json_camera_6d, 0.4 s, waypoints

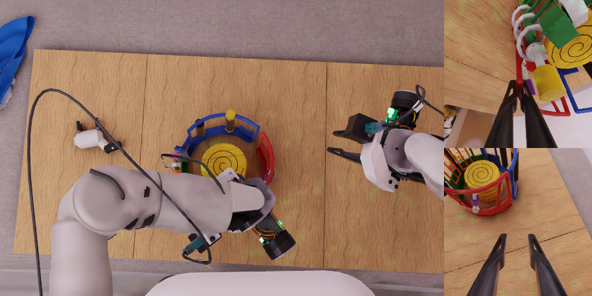R 165 -10 905, -70 -13 70, 34 -92 17, 22. L 48 76 933, 19 -1 98, -60 -79 11, 6. Camera 1058, 0 -18 -98
{"right": {"position": [0.165, -0.010, 0.905], "rotation": [-0.621, -0.360, -0.697, 0.344, -0.923, 0.171], "gripper": 0.022}, "left": {"position": [0.048, 0.076, 0.933], "rotation": [-0.774, 0.613, 0.157, -0.604, -0.790, 0.106], "gripper": 0.006}}

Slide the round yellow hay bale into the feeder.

{"right": {"position": [0.165, -0.010, 0.905], "rotation": [-0.621, -0.359, -0.697, 0.343, -0.924, 0.170], "gripper": 0.022}, "left": {"position": [0.051, 0.072, 0.934], "rotation": [-0.782, 0.603, 0.158, -0.596, -0.797, 0.095], "gripper": 0.000}}
